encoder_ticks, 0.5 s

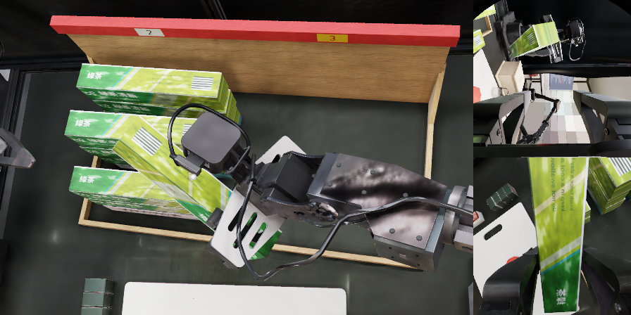R joints -18 -11 26 13 37 5, 106 -59 227, 5 63 -78, 86 -43 -29, 35. L joints 71 -16 47 -90 87 32, 158 187 308, -27 -96 -1, 0 -1 100, 52. Camera -17 -214 850, 29 22 -93, 6 -98 -21
1848,1918,2339,2194,2473,2109,35,2855,1866,2587,1029,3034,2418,52

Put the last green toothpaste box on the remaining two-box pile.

1993,1981,2457,2317,1878,2536,24,2845,1869,2585,1025,3026,2419,53
